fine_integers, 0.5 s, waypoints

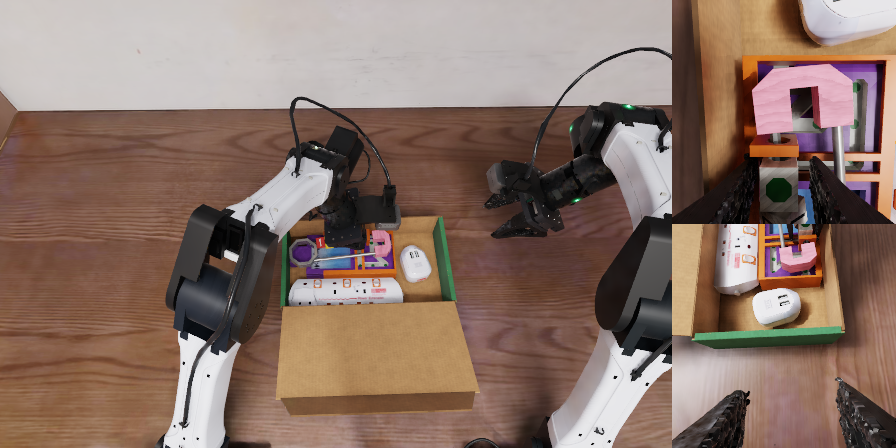R 374 -220 152, -2 64 -77, 100 2 -1, 50. L 396 5 46, 0 -35 -94, -100 -1 1, 30. Camera -13 41 818, 50 1 -87, 0 -100 -1
37402,-21991,15201,-17974,-18238,-6394,4990,39637,549,4616,20428,-20131,3590,2967

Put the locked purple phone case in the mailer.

37410,-21987,15203,-17977,-18248,-6400,5000,38446,2397,8900,21158,-18435,3107,2989
